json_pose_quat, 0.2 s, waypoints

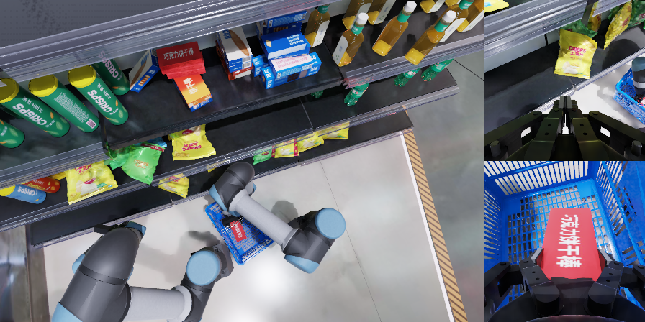R 179 86 66, -59 -13 -80, -7 99 -11, 64. L 284 569 629, 53 -31 -78, -50 -87 0, 1. Camera 0 104 1894, 31 -10 -95, -31 -95 0
{"right": {"position": [0.179, 0.086, 0.066], "rotation": [0.312, 0.014, -0.948, 0.063], "gripper": 0.064}, "left": {"position": [0.284, 0.569, 0.629], "rotation": [0.087, 0.912, -0.245, 0.316], "gripper": 0.001}}

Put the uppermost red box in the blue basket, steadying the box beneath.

{"right": {"position": [0.179, 0.086, 0.067], "rotation": [0.313, 0.013, -0.948, 0.063], "gripper": 0.078}, "left": {"position": [0.285, 0.569, 0.629], "rotation": [0.086, 0.912, -0.246, 0.316], "gripper": 0.000}}
